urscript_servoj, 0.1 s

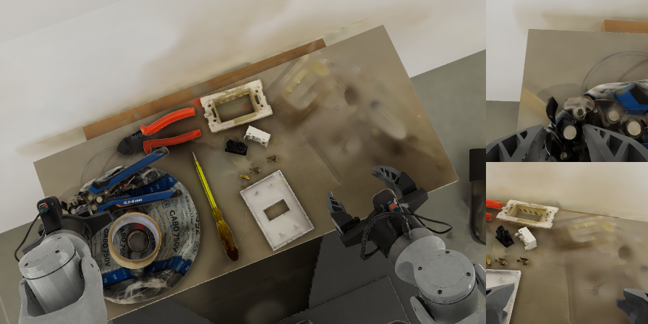R joints -137 -75 87 -107 8 3 -2, 261 -213 140, 81 11 -58, 15 -99 3, 79. L joints 95 -70 -77 -80 -32 36 11, 406 247 61, 53 -4 -85, 3 -100 6, 27. Camera 119 40 1276, 21 -8 -97, -36 -93 0
servoj([-2.3970, -1.3159, 1.5254, -1.8746, 0.1394, 0.0509, -0.0300]) # right
rq_move(0) # right
servoj([1.6646, -1.2187, -1.3418, -1.3952, -0.5562, 0.6358, 0.1941]) # left
rq_move(168) # left

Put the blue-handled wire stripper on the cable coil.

servoj([1.6633, -1.2212, -1.3402, -1.3911, -0.5557, 0.6404, 0.1958]) # left
rq_move(123) # left
